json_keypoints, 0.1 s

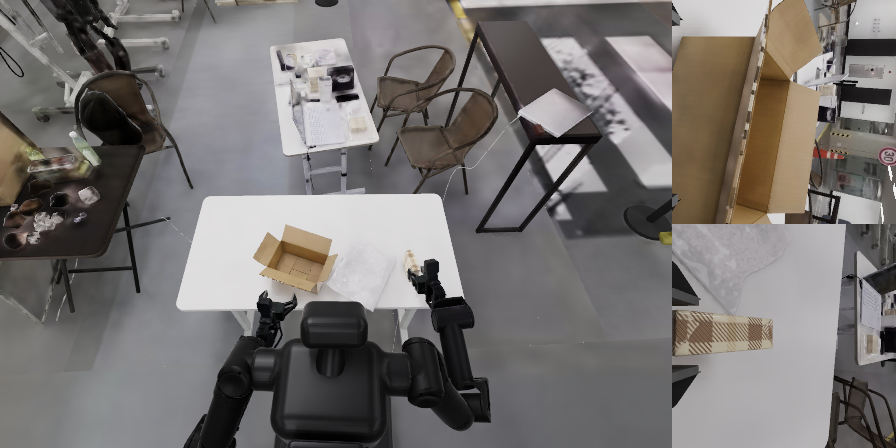R 467 -320 92, 81 20 -55, 24 -97 0, 45. L 364 218 90, 96 -13 -25, -11 -99 10, 107. Camera -178 -25 1359, 56 3 -83, 4 -100 -1
{"right": {"points": [369.7, -343.6, 157.7, 459.4, -287.9, 92.1, 475.1, -351.2, 92.3]}, "left": {"points": [248.5, 234.1, 120.5, 356.6, 155.8, 96.5, 370.5, 281.1, 84.3]}}

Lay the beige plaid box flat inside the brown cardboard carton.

{"right": {"points": [383.0, -340.1, 149.0, 473.8, -288.3, 83.6, 487.5, -343.4, 83.7]}, "left": {"points": [234.0, 222.1, 157.2, 330.8, 135.3, 118.5, 356.8, 259.0, 112.8]}}
